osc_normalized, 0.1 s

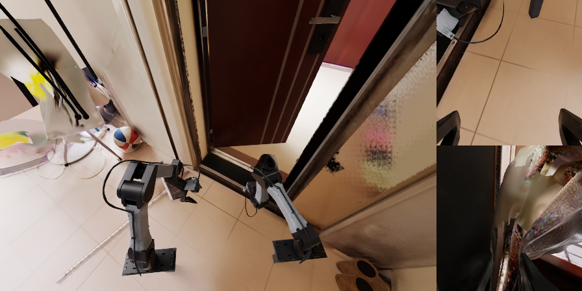R 413 -299 129, 68 -48 -56, 50 -25 83, 24. L 291 127 364, -23 -68 -69, -95 30 2, 85. Camera -91 27 1242, 63 -3 -78, -7 -100 -1

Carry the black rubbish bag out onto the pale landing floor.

[0.038, -0.030, -0.002, -0.003, -0.001, -0.007, 1.00, 0.000, 0.000, 0.000, 0.000, 0.000, 0.000, -0.75]
